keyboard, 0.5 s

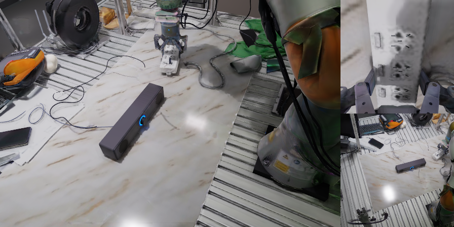R -24 625 903, 0 100 -1, 99 0 -14, 71. Camera 654, -4 74 67, 100 5 0

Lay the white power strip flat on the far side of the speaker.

> a57 r62 s63 e6 x40
